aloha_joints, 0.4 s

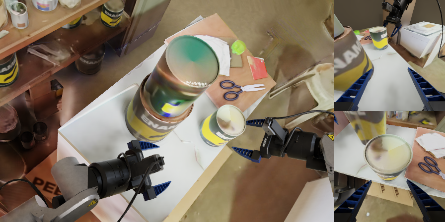R joints -55 -62 47 -53 58 -68 5, 493 -263 60, 22 65 -72, 95 -32 0, 102. L joints 0 42 -23 -133 -124 -41 -63, 319 12 91, 44 -79 -42, -87 -49 0, 102. Camera 89 239 938, 42 -23 -88, 15 -94 31
[0.005, 0.734, -0.403, -2.320, -2.158, -0.718, -1.100, 1.00, -0.962, -1.084, 0.819, -0.924, 1.010, -1.193, 0.093, 1.00]

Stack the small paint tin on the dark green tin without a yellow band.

[-0.009, 0.709, -0.419, -2.305, -2.187, -0.734, -1.110, 1.00, -0.955, -1.075, 0.827, -0.926, 1.022, -1.176, 0.091, 1.00]
